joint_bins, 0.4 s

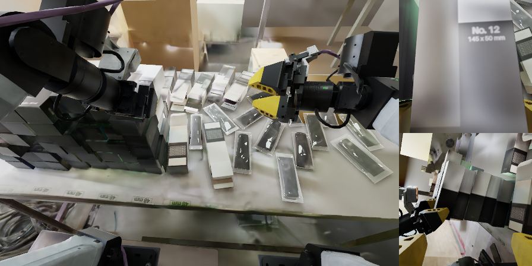R joints -3 73 60 -27 -69 34, 305 -96 289, 34 91 -23, 22 -31 -92, 72. L joints -12 69 81 -68 -4 -4, 279 180 275, 56 -6 -82, -13 -99 -2, 77. Camera -17 -1 550, 62 7 -78, 6 -100 -4

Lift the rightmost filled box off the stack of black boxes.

135 127 103 203 124 182 194 127 128 128 128 126 128 206
